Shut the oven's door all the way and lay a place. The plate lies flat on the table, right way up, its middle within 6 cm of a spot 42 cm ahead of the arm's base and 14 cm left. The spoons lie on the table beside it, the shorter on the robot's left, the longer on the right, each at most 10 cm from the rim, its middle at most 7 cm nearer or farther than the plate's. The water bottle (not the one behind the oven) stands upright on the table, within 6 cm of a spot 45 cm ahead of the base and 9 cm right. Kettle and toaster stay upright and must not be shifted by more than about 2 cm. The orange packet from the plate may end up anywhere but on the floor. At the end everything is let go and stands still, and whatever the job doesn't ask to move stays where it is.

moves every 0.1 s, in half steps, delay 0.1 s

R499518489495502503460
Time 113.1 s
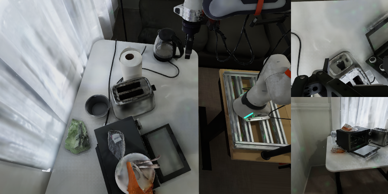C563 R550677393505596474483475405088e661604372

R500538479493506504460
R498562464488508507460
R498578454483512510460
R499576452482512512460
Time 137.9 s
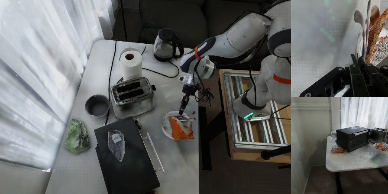C563 R553757350469555422479416449006e617614373

R492564529
R489556524
R488550522
R488544520
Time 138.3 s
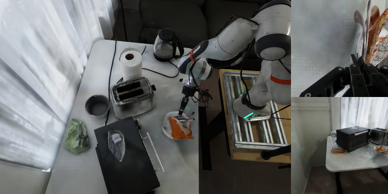C563 R554765352469555422479416449006e610619374

R489536518
R489534516
R489534516
R490534514
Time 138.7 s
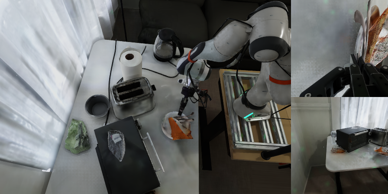C563 R553768353469555422479416449006e607621374

R492536514
R492532512
R490528512
R490522512
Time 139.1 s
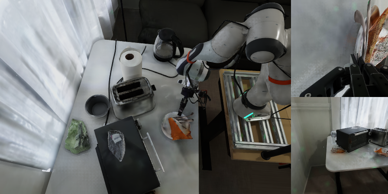C563 R554770353469555422479416449006e605623374

R490518512
R490516512502500499518
R490516512502500499518
R493516510502500499517
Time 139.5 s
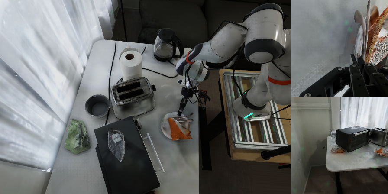C563 R553771354469555422479416449011e604623374

R496514507502500499509
R499510504
R500506500
hold
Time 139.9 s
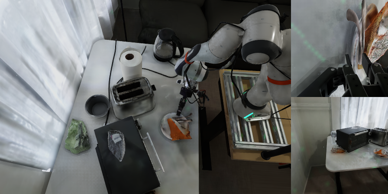C563 R552773355469556423479417449024e603625374

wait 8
R508494517
R514492533
R518482540507496498500
R523470546512492495500
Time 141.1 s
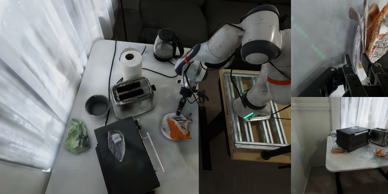C563 R552773356469556423479417448024e603624374

R521452535522484489500
R519434522529480485500
R517424505536478481500
R519422491541476480500
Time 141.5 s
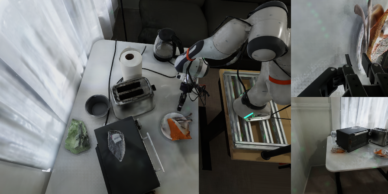C563 R554770362476565428480424438024e609620374

R527438476541476480500
R538456469541476478500
R545476465541478478500
R548490463543478479500
